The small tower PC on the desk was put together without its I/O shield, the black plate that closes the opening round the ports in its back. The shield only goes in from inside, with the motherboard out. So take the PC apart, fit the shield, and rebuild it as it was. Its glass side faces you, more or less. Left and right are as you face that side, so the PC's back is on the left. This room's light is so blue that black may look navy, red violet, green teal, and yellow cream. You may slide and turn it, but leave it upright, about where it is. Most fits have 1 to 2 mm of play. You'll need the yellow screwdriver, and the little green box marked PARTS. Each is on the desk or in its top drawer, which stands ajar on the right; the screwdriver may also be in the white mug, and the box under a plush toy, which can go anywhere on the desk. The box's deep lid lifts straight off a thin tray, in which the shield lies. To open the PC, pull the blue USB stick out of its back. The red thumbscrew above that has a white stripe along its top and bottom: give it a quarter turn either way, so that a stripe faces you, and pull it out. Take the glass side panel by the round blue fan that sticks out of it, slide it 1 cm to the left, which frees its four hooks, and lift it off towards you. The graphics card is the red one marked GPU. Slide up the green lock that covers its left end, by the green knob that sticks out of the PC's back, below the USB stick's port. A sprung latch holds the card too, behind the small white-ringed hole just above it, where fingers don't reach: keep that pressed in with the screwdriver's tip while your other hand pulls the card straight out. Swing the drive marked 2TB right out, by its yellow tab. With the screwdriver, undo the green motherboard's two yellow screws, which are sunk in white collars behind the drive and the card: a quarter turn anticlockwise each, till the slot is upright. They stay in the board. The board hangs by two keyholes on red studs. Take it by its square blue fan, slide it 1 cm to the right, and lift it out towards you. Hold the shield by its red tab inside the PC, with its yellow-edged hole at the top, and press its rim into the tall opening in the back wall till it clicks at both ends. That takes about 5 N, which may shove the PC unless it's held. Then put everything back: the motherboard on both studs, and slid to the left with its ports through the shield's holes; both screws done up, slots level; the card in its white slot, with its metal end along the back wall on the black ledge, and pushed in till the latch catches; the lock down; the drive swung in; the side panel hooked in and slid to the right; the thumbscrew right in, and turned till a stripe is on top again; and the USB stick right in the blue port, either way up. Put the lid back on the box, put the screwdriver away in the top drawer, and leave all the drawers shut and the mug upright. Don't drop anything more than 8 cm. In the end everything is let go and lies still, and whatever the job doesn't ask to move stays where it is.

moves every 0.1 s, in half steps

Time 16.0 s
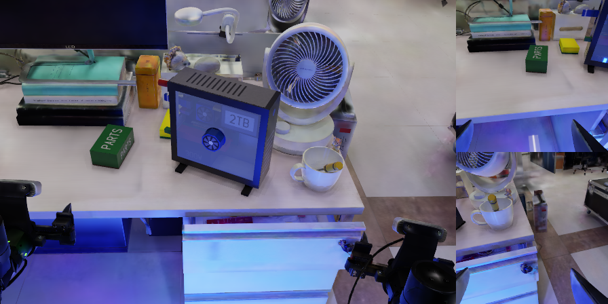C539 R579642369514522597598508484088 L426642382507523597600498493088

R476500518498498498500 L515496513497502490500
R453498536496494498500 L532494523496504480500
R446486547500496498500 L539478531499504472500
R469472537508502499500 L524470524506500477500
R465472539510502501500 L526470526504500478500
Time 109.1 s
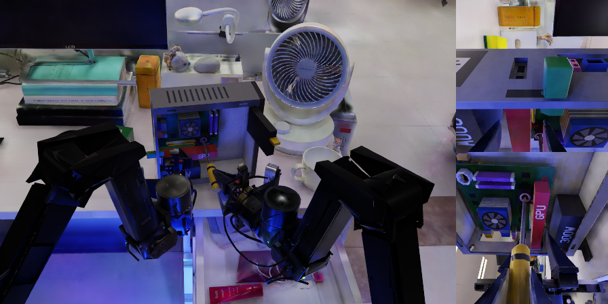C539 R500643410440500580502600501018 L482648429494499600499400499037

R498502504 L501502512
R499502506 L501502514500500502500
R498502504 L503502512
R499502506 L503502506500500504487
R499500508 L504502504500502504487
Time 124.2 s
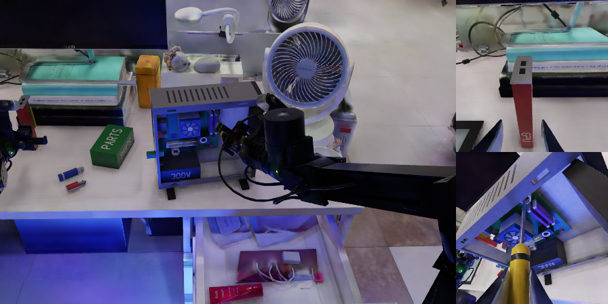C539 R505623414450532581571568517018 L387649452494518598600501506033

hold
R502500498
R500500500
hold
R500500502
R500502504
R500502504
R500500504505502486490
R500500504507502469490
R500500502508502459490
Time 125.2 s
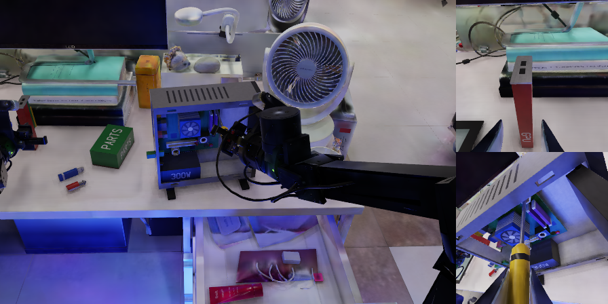C539 R505623414454535582579559519018 L387649452494518598600501506033

R500502502510500457490
R500502502510500457490
R500502502510500457490
R500500502510500457490
R500502502510500457490
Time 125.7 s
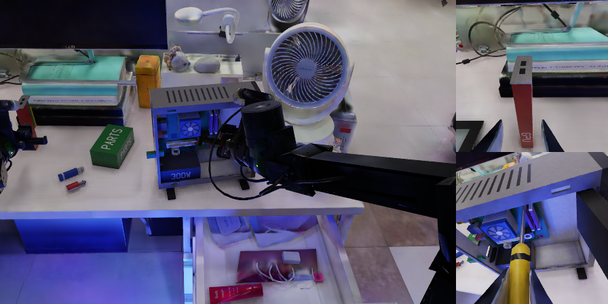C539 R505623414467542585593528522018 L387649452494518598600501506033

R500500502510500457490
R500500502510500457490
R500500502508502457490
R500500502508502459490
R500500502510500459490
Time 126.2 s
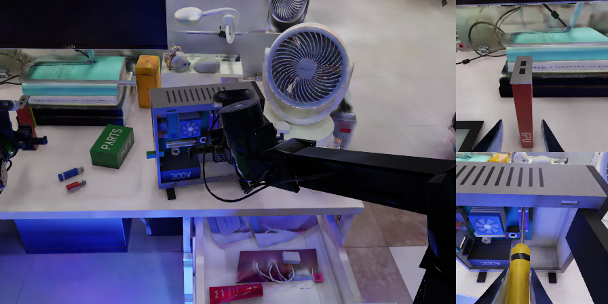C539 R506624414481544588597495523018 L387649452494518598600501506033

R500500502510500457490
R500500502510500457490
R500500500510500457490
R500500500508500457490
R500500500508502457490
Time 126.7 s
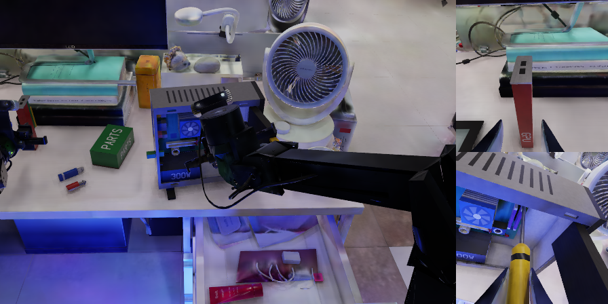C539 R506624414495540591590462522018 L387649452494518598600501506033

R500500500508500457490
R500500500510500457490
R500500502510500457490
R500500500510500457490
R498500500510500457490
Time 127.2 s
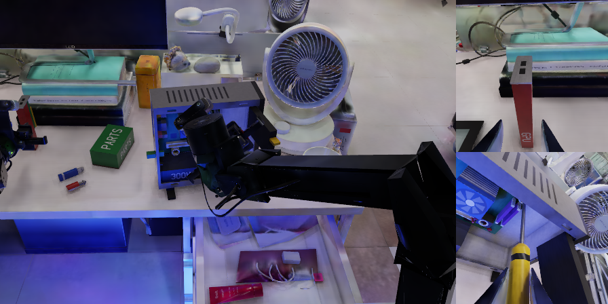C539 R506624414507533594571432518018 L387649452494518598600501506033

R498500500510502459490
R498500500510500459490
R500500500510500459490
R498500500503500486490
R498500500497500512490
